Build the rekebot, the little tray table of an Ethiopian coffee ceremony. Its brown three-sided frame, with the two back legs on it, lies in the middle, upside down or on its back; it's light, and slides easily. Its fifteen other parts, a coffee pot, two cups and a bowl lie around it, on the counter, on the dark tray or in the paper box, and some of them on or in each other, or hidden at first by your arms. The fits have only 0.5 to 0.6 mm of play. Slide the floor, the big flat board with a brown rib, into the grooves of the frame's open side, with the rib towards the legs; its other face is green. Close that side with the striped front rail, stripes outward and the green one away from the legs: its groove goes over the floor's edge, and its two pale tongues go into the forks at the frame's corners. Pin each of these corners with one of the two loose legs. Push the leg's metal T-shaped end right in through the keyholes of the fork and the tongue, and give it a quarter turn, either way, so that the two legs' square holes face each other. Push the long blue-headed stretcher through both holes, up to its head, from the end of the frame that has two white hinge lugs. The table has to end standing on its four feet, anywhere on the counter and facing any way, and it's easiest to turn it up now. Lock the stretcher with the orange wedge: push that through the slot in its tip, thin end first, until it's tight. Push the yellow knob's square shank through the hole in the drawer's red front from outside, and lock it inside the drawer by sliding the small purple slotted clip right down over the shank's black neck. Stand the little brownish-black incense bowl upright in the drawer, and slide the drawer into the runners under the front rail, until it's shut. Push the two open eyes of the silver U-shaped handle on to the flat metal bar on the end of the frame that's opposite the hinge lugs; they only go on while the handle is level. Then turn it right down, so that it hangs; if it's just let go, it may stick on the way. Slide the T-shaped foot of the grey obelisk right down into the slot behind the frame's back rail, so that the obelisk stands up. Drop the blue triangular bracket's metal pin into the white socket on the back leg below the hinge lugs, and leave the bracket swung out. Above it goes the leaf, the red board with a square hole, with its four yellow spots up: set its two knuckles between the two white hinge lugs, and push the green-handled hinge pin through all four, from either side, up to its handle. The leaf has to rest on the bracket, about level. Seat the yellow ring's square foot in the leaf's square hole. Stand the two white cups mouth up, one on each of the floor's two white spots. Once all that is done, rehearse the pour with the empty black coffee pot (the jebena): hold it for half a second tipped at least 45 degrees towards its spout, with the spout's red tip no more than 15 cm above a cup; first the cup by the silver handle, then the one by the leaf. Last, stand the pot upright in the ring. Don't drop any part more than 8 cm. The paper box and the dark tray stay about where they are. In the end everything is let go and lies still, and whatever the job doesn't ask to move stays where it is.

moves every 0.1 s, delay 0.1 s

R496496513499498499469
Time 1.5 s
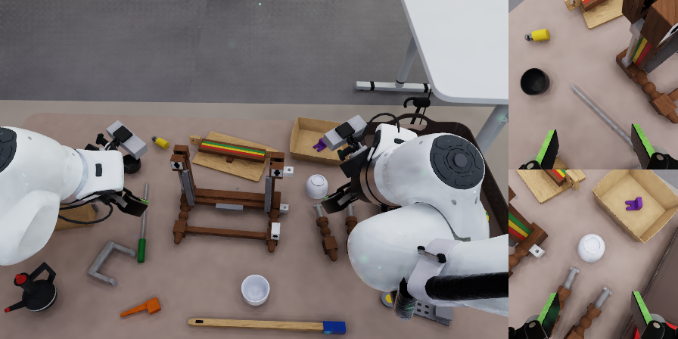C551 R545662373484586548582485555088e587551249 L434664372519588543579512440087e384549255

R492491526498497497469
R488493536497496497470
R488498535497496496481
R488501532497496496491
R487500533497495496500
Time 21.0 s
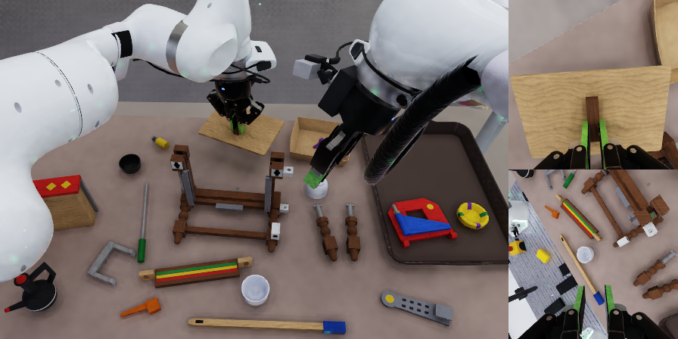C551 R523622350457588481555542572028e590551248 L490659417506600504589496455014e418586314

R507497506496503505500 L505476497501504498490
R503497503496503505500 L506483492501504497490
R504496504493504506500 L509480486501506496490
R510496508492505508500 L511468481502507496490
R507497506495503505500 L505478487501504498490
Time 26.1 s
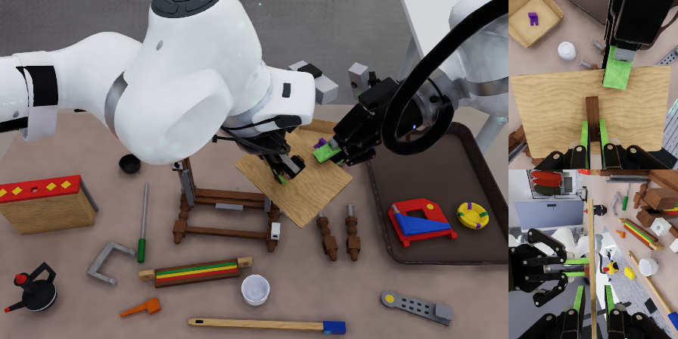C551 R525621358415535460532594514028e588555273 L510624354531594514561492421014e398551267

R499500500500501500472
R499500500500500500474
R499500501500500500484
R500500501500500500493
R500500501500500500493
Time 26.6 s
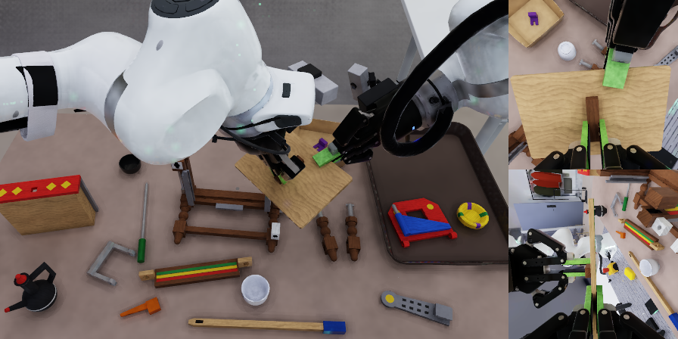C551 R525621357415535461532594514007e588555272 L510624354531594514561492421014e398551267

R500500501500500500493 L500500500500500499516
L500500500500500499516
L500500499500500500516
L500501499499500500509
hold
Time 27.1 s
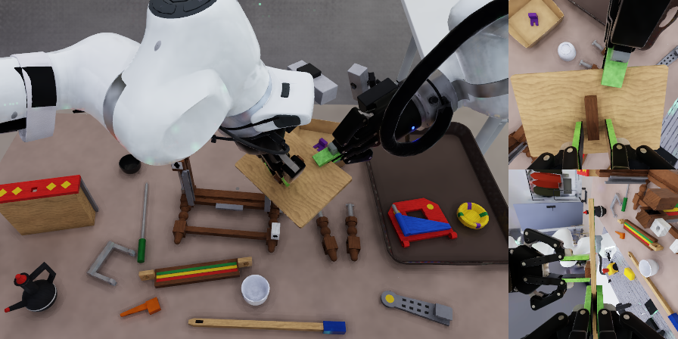C551 R525621358415535461532594514007e588555272 L510624354531594514561492421030e398551267

hold
hold
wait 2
L497490498
L494481497
L490470495
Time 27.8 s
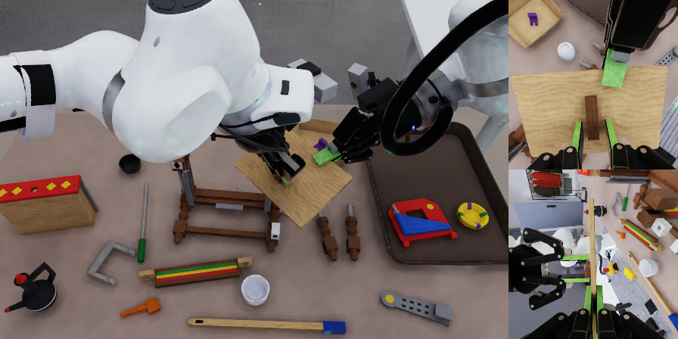C551 R525621358415535461532594514007e588555272 L510622354532594514561491421030e397551266

L490467495
R497497505506498498493 L481474498502499499540
R495494509513497496493 L471482501503498498540
R495495508511498496493 L475493501502499499540
R493497503509498497493 L477502502503499498540
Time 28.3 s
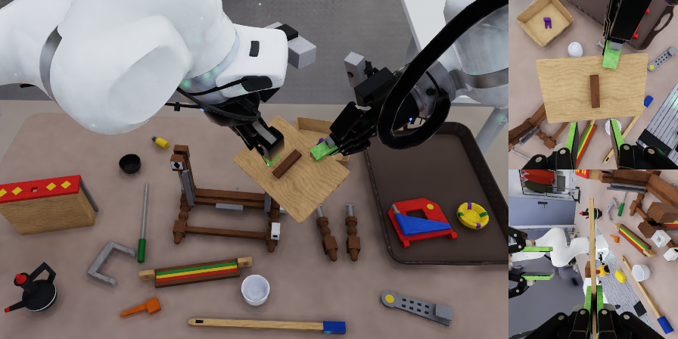C551 R523619360417542462535590525007e587555272 L500608353533593517562492422046e392549258

R492500504510497496493 L474510504504498497536
R488498506512496495493 L466513505504497497527
R488495505512496495493 L466512502504498497518
R491498505511496496493 L471514504504498497508
R491498505511496496493 L470517505504498497500
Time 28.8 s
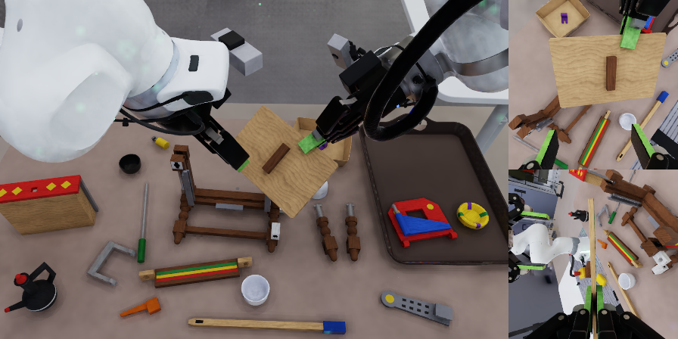C551 R519618363423554467538581544007e586554269 L486613356536590523565494424087e384549249

R489497505511496495493 L470517503504498497500
R489496506512496495493 L471516503504498497500
R489496505511496495493 L471517503504498497500
R490497505510495495493 L471517503504499497500
R490497506511494495493 L471517503504499497500
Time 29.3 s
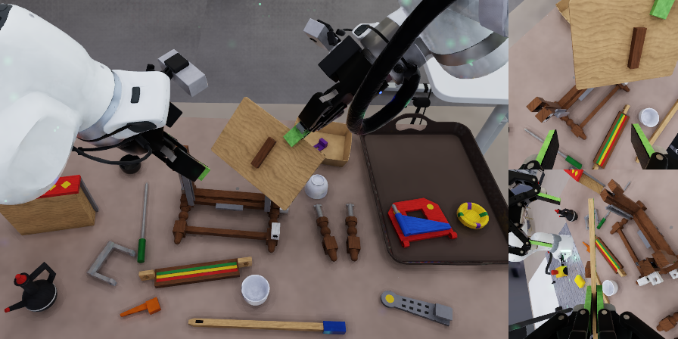C551 R513616365431567473540567563007e585553267 L471621359540587531567495426086e378550241

R489497506510495495493 L471517504504498497500
R488498507511495495493 L472517504504498497500
R488497507512494494493 L472517504504498497500
R490497506510495495493 L476515503503499497500
R488496506510493494493 L483517504503499498500
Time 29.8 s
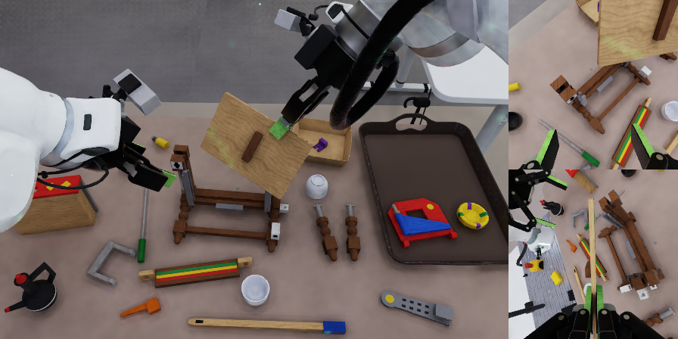C551 R507614368440578480537549579007e583553267 L456630362543582537569497428086e373551237

R487497509513491492493 L488519507503499498500
R483495511514490491493 L493514506
R482496509514490491493 L498505502
R486497510513490491493 L501497499
R484497510513490490493
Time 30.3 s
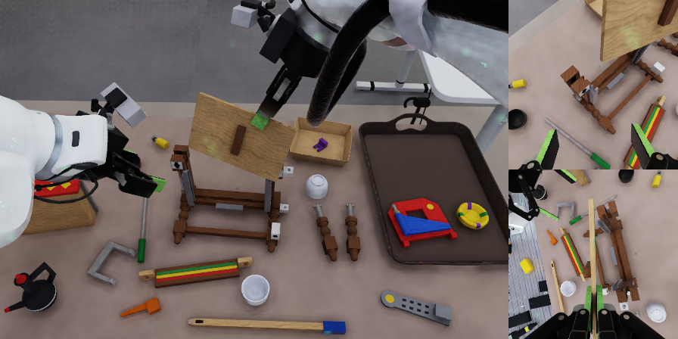C551 R500612372456589490527524593007e580554269 L452636364544580540570497429086e371551239

R484499510511490490493
R487502509510491491493
R491502508507494494493
R494503505505497497493
R497505503503498498493
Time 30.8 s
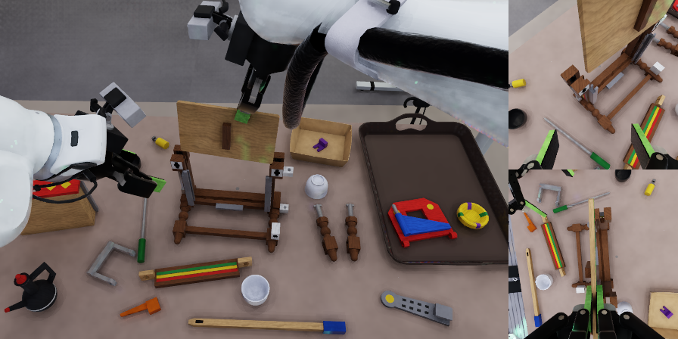C551 R493613376470595500514505599007e575556272 L451636364544580540570497429086e371551239

R497508503503498498493
R496507502502498498493
R496505502502498498493
R497505503503498498493
R497503503502499499493
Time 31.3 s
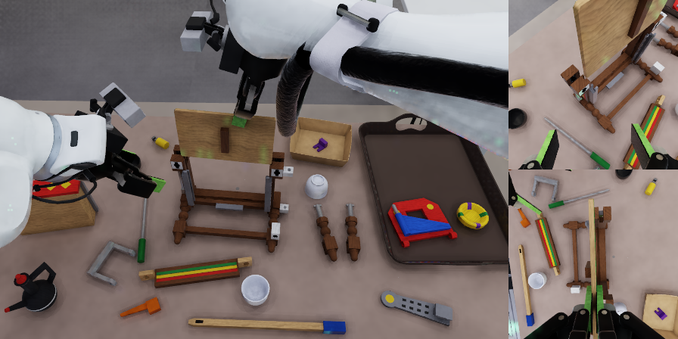C551 R492616377474596501511501599007e574556273 L451636364544580540570497429086e371551239

R498502501
hold
hold
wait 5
R500501500502500499493
R500503500503500497493
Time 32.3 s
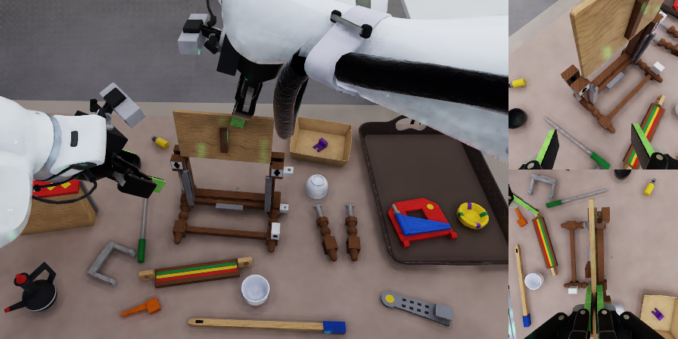C551 R491617377474597503510500600007e574556273 L451636364544580540570497429086e371551239

R501504499502500497493
R500502498
R501501501
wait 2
R500500501
R501500502
R501501502
R501501501
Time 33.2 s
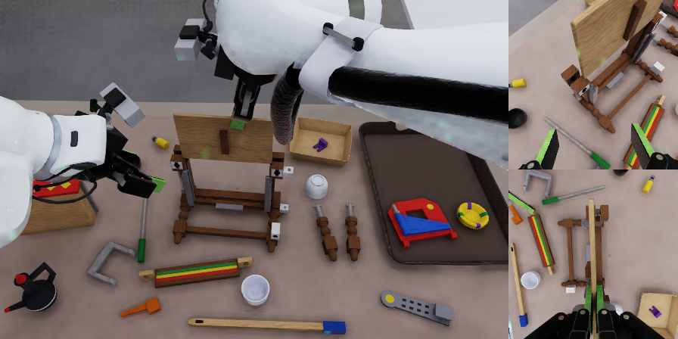C551 R491618377477597505510498599007e574556273 L451636364544580540570497429086e371551239

R501501499
hold
R500501498
R500501498
R499501498
hold
R499500500
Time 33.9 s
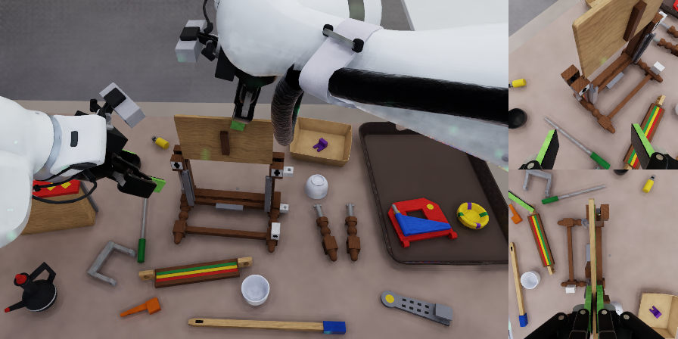C551 R491619377477597504510498599007e574556273 L451636364544580540570497429086e371551239

R500501500
hold
R500503500
R500505500
R500504500
R501502500
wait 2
R501508501
R501517501
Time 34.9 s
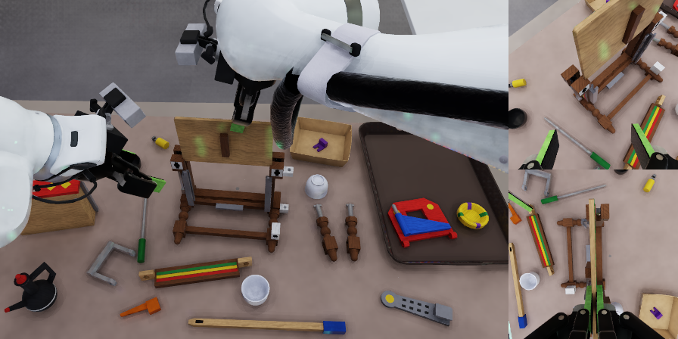C551 R491620377477597505510498599007e574556273 L451636364544580540570497429086e371551239

R500524500
R499525500
R499523500
R499524500
R499524500
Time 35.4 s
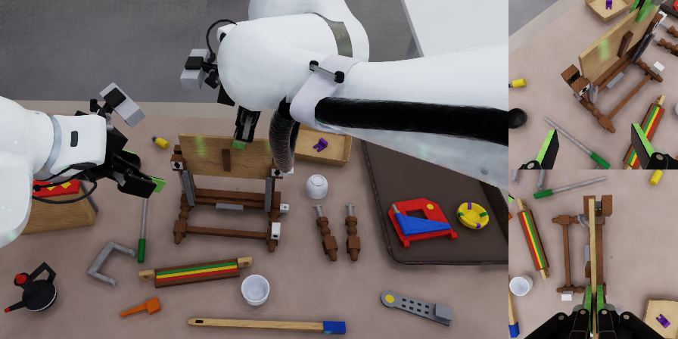C551 R491632377477597504510498599007e573556273 L451636364544580540570497429086e371551239

R499524500501500501493
R500524500
R500523500
R499514500
R499511500
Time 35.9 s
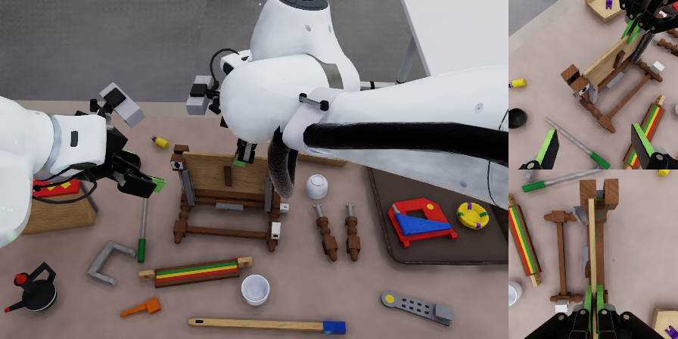C551 R491645377477597505510497599007e572557275 L451636364544580540570497429086e371551239

R499510500
R499513500
R499511500
R500507500
R500507500
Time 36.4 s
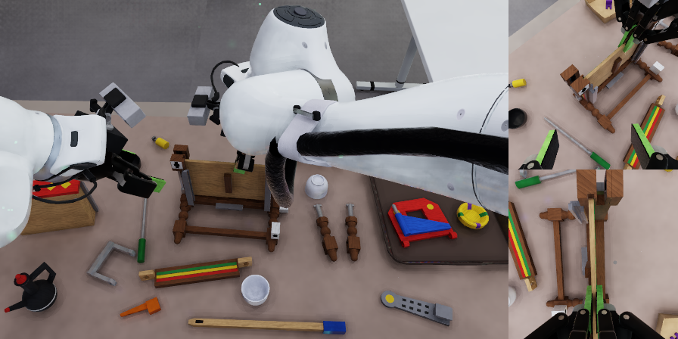C551 R491650377477597505510497599007e572558276 L451636364544580540570497429086e371551239

R499507500
R499508500
R499507500
R500504500
hold
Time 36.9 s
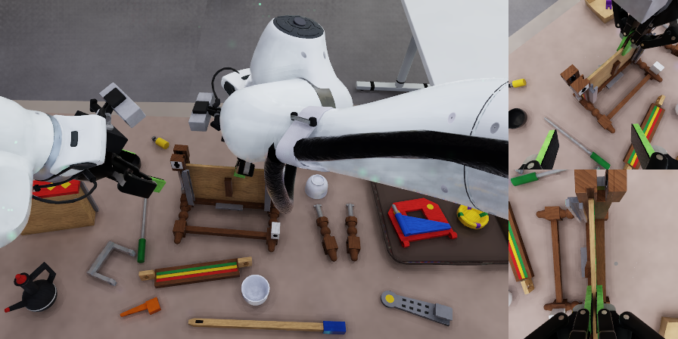C551 R491653377476597505510497599007e571558277 L451636364544580540570497429086e371551239

hold
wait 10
R500501500500500500516
R500501500500500500516
R500501500500500500516
R499498500500500501507
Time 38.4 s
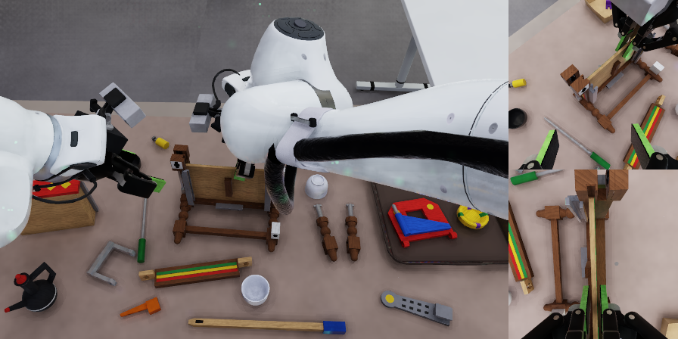C551 R491654377476597505510497599020e571558277 L451636364544580540570497429086e371551239

R500497500
hold
hold
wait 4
R502493499
R503485499
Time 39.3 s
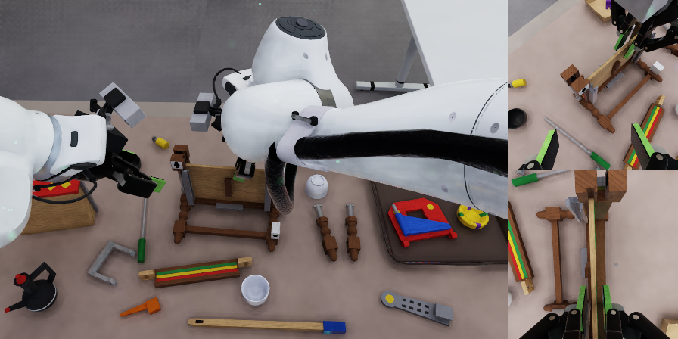C551 R491653377475597505510497599023e572558276 L451636364544580540570497429086e371551239

R505478499
R506476499
R515477498499504499500 L503497496499502505469
R524477496497509498500 L506494492497504510469
R522482496498508498500 L506492493497503510472
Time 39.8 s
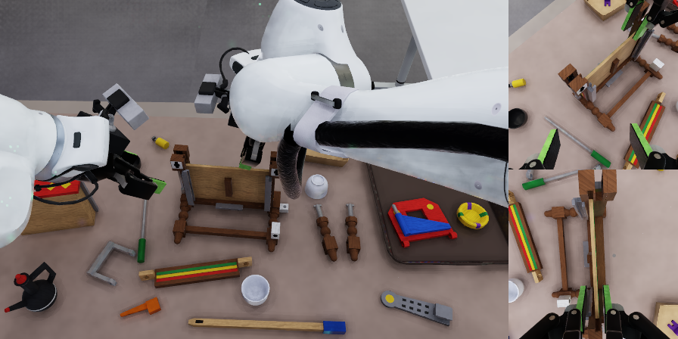C551 R498640376477597505516499599023e575556271 L453635362540584538568501427074e373551238

R523488495497509498500 L505498493497503510482
R528493495497513498500 L506508490496504512491
R528494496497511498500 L508506492496504511500
R526491495498511498500 L508506495497504511500
R527492494497513497500 L506511492496505512500
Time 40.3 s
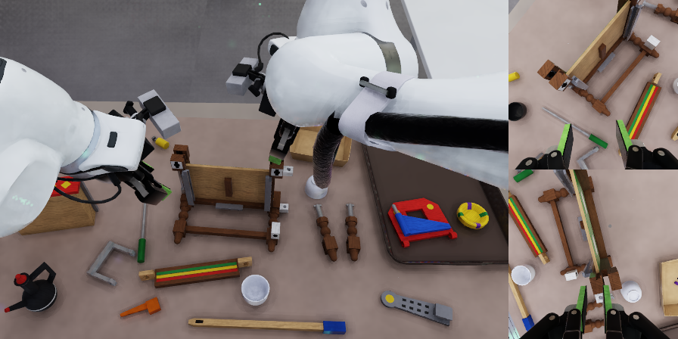C551 R510635374480598504534503594023e580553265 L455636358526591532562509422055e378551238

R526493496498511497500 L506511492496504510500
R526492494498511498500 L507509494496504510500
R528493495497513498500 L506513492495505512500
R526494496498511498500 L508512492495504510500
R526492496498511498500 L508512494495504510500
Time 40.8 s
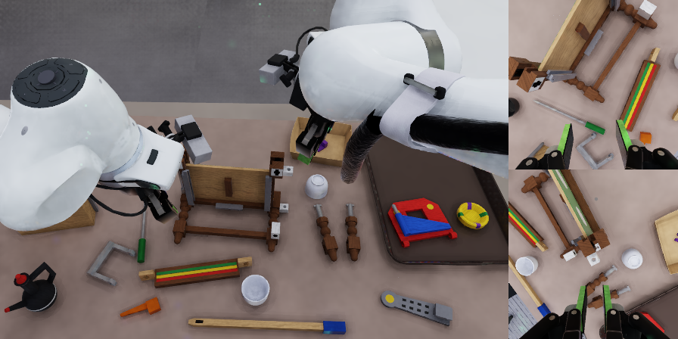C551 R525631371485599503554506584023e584552259 L459643352509597523552515416055e383550243

R527494494498513497500 L505515493495506512500
R526494496498511498500 L508513493495505510500
R526494495498511498500 L509513494495504509500
R528496494498514497500 L506515492494505511500
R526497496499511497500 L508514492495504510500
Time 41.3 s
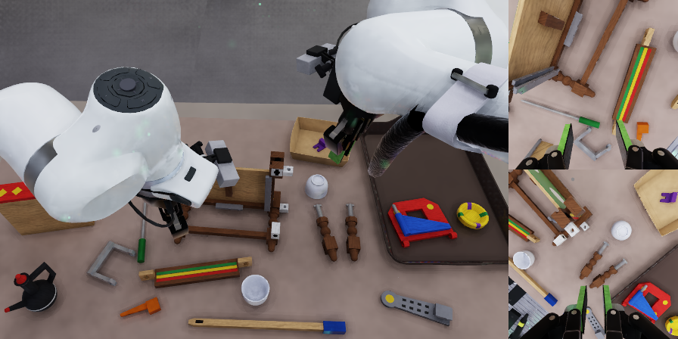C551 R540628368490600502574506567023e588551253 L462652347490599514539517410055e390549254

R524504495499510498500 L509515493494505510500
R526513495498513498500 L507517490492507512500
R521511498499508498500 L508513492494504509500
R506502500 L510513494494504509500
R495498500 L506515491492506512500
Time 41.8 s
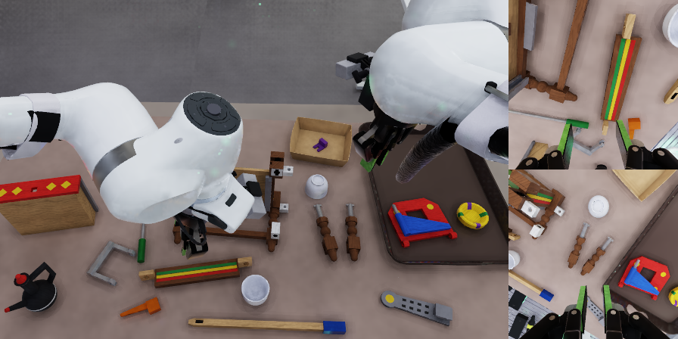C551 R551631365493600501583505555023e590551249 L465659343475597506529514405055e397551266

L511521487490506513500
L511519492491505511500
L505511494493504508500
L503508495495503506500
L502508495497502504500
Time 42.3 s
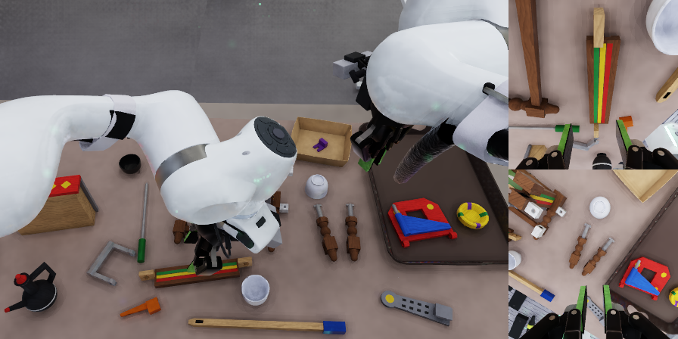C551 R550631365493600501583505555023e589551249 L468668338457590496519505402055e406556279

L500509498497501503500
L500507498498501502500
L500506498498502502500
L500506497498502502500
L500507497498501502500
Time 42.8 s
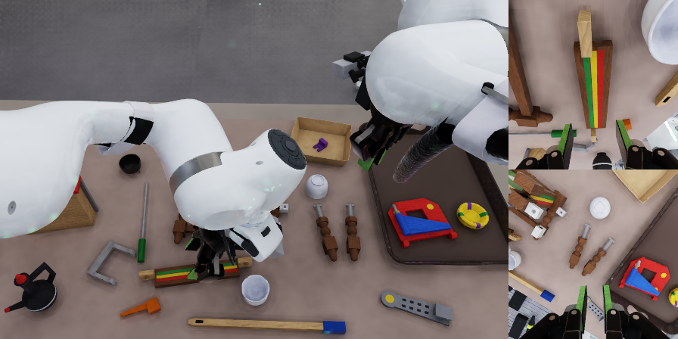C551 R550631365493600501583505555023e589551249 L468672337453588494516502401055e409558283

L501505499
hold
hold
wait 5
L496507499
L493512499499501501500
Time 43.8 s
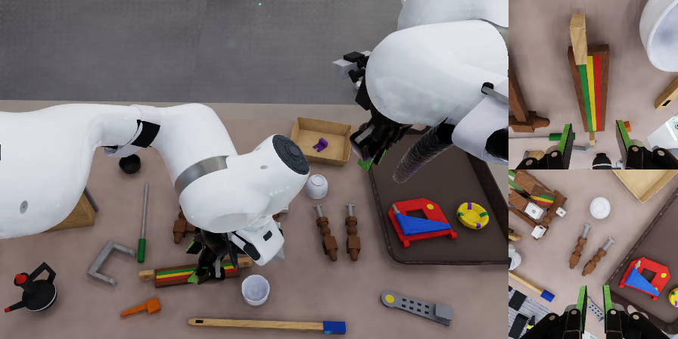C551 R550631365493600501583505555023e589551249 L468674336451587493515501401055e410559284

L492515499
L496510500
L496506500
L496506499
L495507499
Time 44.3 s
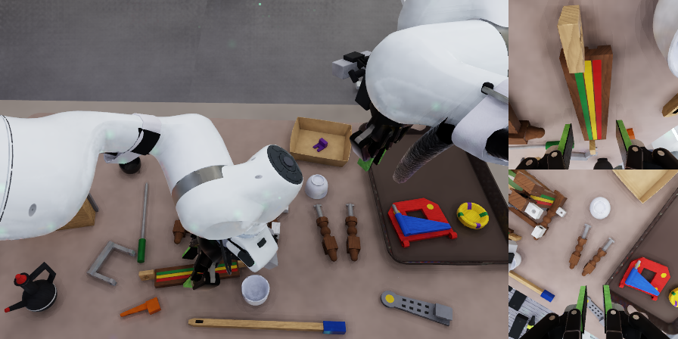C551 R550631365493600501583505555023e589551249 L465679335450586493514500401055e410559285

L496507500
L496506500
L497505500
L498503500500500499460
L500501500500500499460
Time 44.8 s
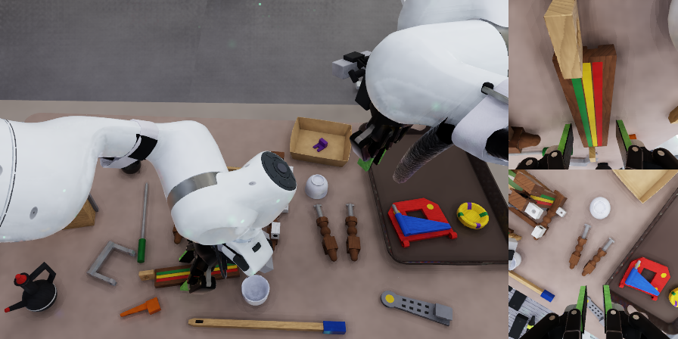C551 R550631365493600501583505555023e589551249 L463681335450586493514500401054e410559285

L500501500500500499460
L500500499500500500460
L500500499500500500463
L500500499500500500464
R508495499500502500500 L501486504500500500464
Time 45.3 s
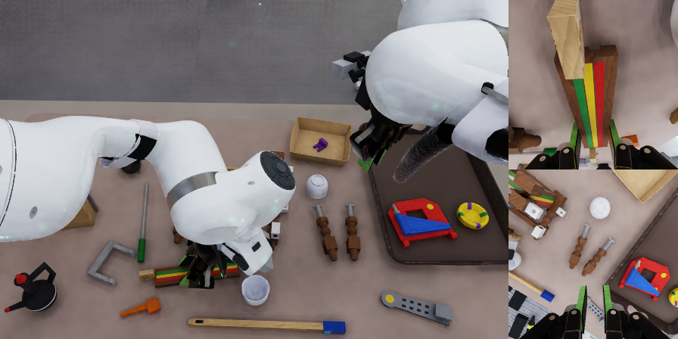C551 R550631365493600501583505555023e590551249 L463682335451587493514500401036e409559285

R516490497500503500500 L503472510500501500490
R514491496 L502475509
R515496495500502499500 L504480511500502500490
R518501495499504499500 L506482516499503500490
R525499495499505499500 L508471525500503500490
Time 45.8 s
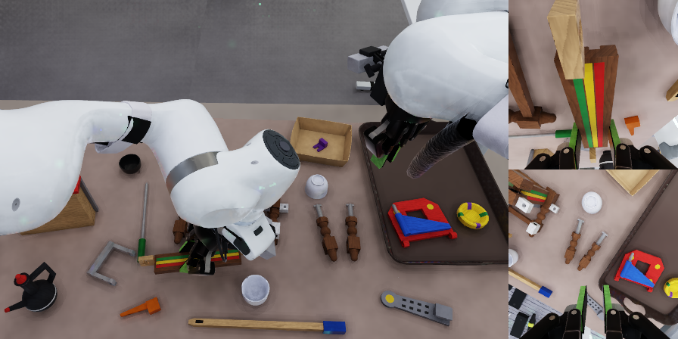C551 R556628365494600501586504551023e591551247 L465672340451587494512500401036e408558284

R516496495500503500500 L504479517
R511502495500502499500 L504484514500502501490
R512508496500503499500 L506481518500504501490
R517509497500503500500 L508470525500504500490
R512504497 L505479516
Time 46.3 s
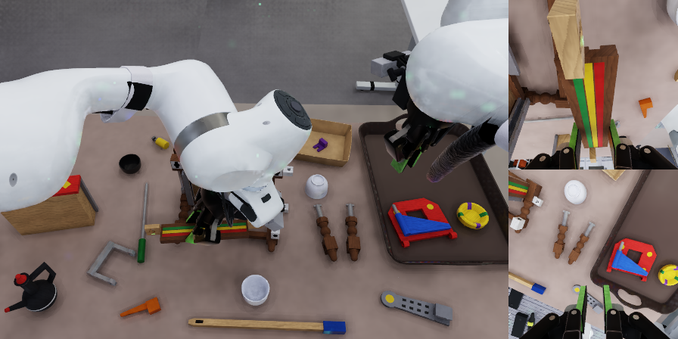C551 R565629363496600501589503545023e592552244 L468660350451587497506500400036e409559286

R504501497 L504484515500502501490
L506480519500503501490
L508470525500503501490
L504479517
L505484516500502501490
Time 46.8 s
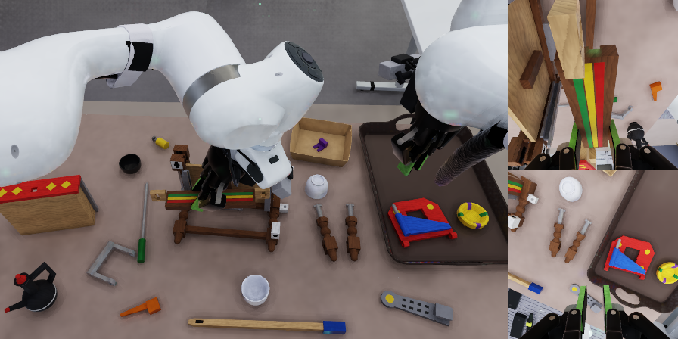C551 R567630362495600501589504545023e592552243 L471648359451587499502500400036e412562289

L507481520500504501490
L508472527500504501490
L505481518
L506490517500502501490
L506492518500503501490
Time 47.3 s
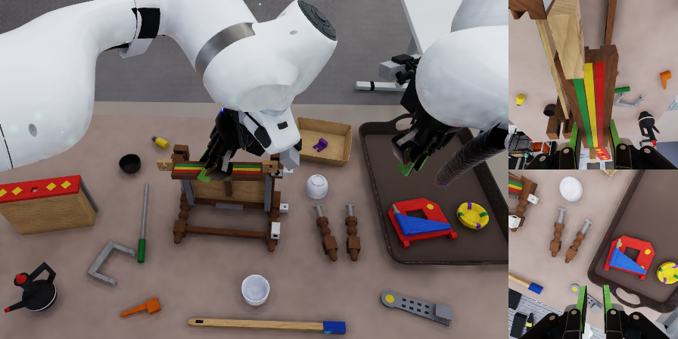C551 R567630362495600501589504545023e592552243 L475639369451587502497500400036e416566294

L506489521500503501490
L504491517
L503494511
L503499507500501501490
L502504506
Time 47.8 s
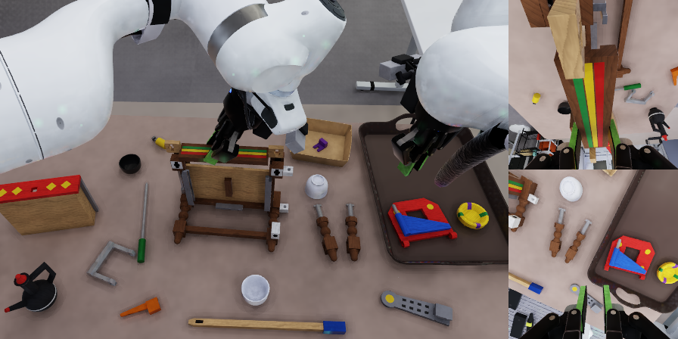C551 R567630362495600501589504545023e592552243 L477635376450587503493500400036e420572298

L501507506
L501506507500501500490
L501504506
L501504506
L501504505
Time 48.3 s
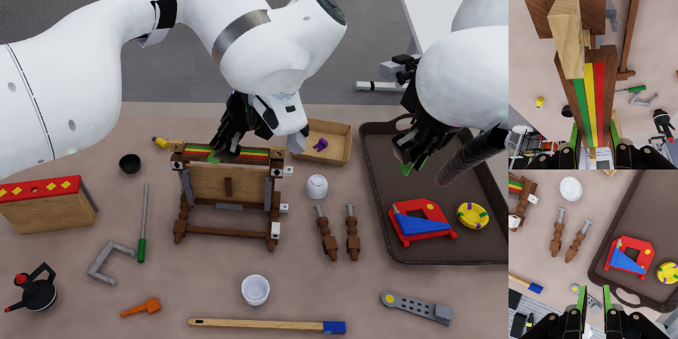C551 R567630362495600501589504545023e592552243 L478638378450587504492500400036e421573300

L501502504
hold
hold
hold
hold
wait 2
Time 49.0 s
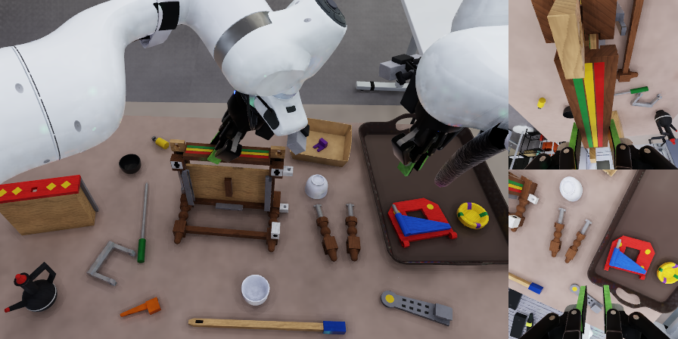C551 R567630362495600501589504545023e592552243 L479639379450587504492500400036e421574300

hold
hold
L500501500500501497490
L501502500501501495490
L500504499501500496490
L499505497
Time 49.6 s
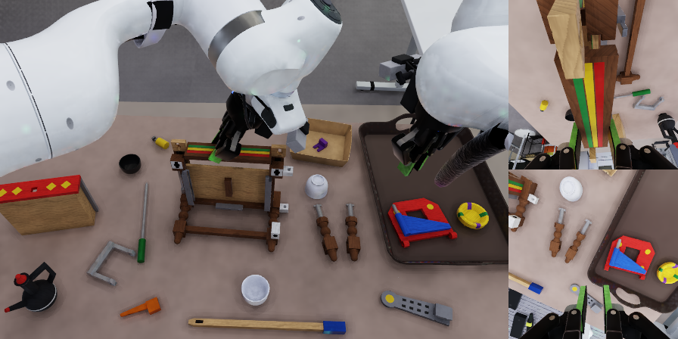C551 R567630362495600501589504545023e592552243 L479639380453588505491501400036e420573300

L501506498
L501505499
L499502500
hold
L498501500
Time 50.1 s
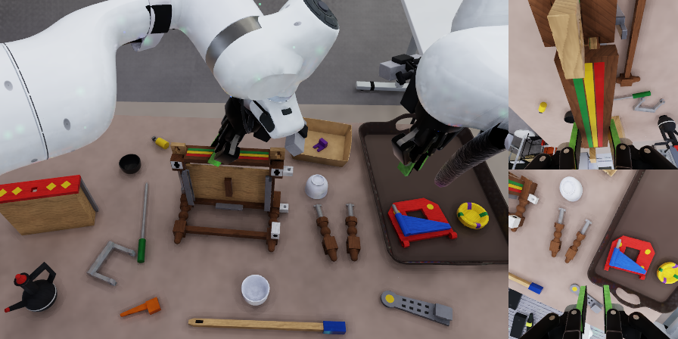C551 R567630362495600501589504545023e592552243 L478641380453588505491501400036e419572299

L498500499
L498501499
L499502499500500501490
L499503499500500503490
L499503500500500504490
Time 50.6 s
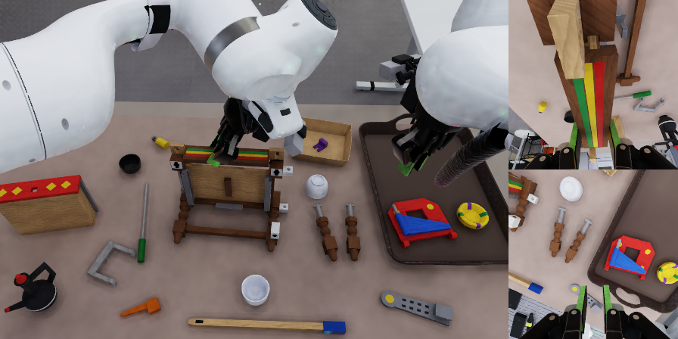C551 R567630362495600501589504545023e592552243 L478641380453588506491501400036e419572299

L500503500
L500503500
hold
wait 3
L500505500
L500509500
